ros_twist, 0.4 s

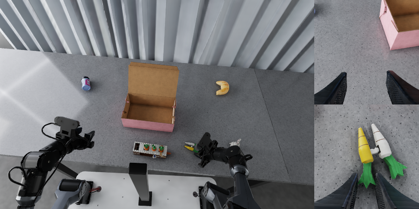R 183 -246 12, 31 43 -84, 81 -59 0, 21. L 190 251 179, 73 -17 -66, -23 -97 -1, 50. Camera -100 -31 834, 56 -1 -83, 3 -100 3

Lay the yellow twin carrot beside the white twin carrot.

right_twist: {linear: {x: 0.002, y: -0.002, z: -0.002}, angular: {x: 0.00, y: 0.00, z: 0.00}}
right_gripper: {position: 0.014}
left_twist: {linear: {x: 0.000, y: 0.000, z: 0.000}, angular: {x: 0.00, y: 0.00, z: 0.00}}
left_gripper: {position: 0.050}
